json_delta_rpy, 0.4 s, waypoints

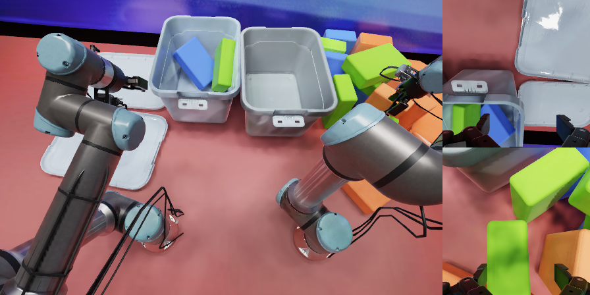R 461 -562 268, 10 14 -99, 85 -53 1, 88. L 371 365 428, 51 -1 -86, 1 100 -1, 88. Camera -134 49 999, 47 2 -88, 5 -100 0

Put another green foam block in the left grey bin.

{"right": {"position": {"x": -15.3, "y": 12.1, "z": -68.8}, "rotation": {"roll": 2.7, "pitch": -0.8, "yaw": 1.6}}}
